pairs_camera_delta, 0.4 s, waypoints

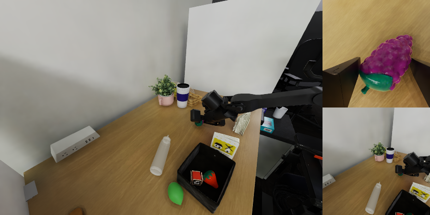R 217 76 630, -27 31 91, 96 18 23, 56. Camera 652, -4 -85 -53

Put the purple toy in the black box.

position x=-3 y=-26 z=-17 rotation rx=+0.0 ry=-0.4 rz=-0.4 grip=-6
